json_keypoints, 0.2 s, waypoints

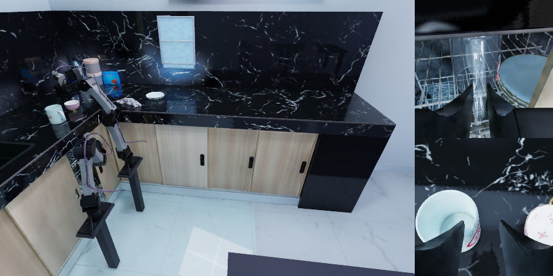R 373 -234 132, 94 9 -32, 10 -100 0, 42. L 302 -173 -194, 96 -20 19, -21 -98 3, 16. Camera -712 956 649, 10 -85 -52, -99 -12 0
{"right": {"points": [259.8, -245.4, 170.6, 369.7, -203.2, 131.9, 375.8, -264.9, 131.6]}, "left": {"points": [187.0, -148.9, -216.6, 298.5, -190.8, -193.7, 306.1, -155.7, -194.8]}}

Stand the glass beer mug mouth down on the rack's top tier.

{"right": {"points": [259.6, -245.4, 170.5, 369.6, -203.4, 132.0, 375.7, -264.8, 131.7]}, "left": {"points": [186.1, -150.0, -213.1, 298.4, -185.3, -187.8, 303.0, -165.8, -188.7]}}
